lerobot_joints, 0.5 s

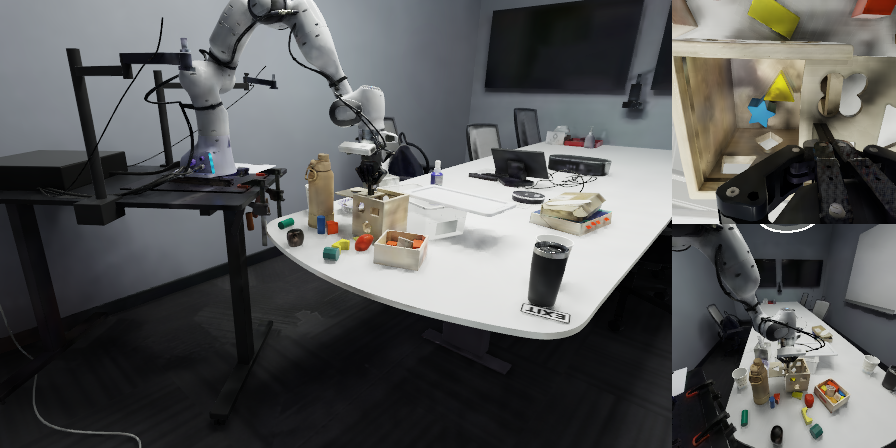R joints -7 36 1 -119 0 157 -59, 577 -68 142, 2 0 -100, -78 63 -2, 0. Camera 612 -1441 490, -11 94 -32, 99 11 0
{"j1.pos": -7.5, "j2.pos": 35.7, "j3.pos": 0.5, "j4.pos": -119.4, "j5.pos": -0.5, "j6.pos": 156.6, "j7.pos": -58.9, "grip.pos": 0}

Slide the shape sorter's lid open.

{"j1.pos": -9.1, "j2.pos": 27.8, "j3.pos": 1.7, "j4.pos": -123.4, "j5.pos": 0.4, "j6.pos": 152.0, "j7.pos": -60.3, "grip.pos": 0}
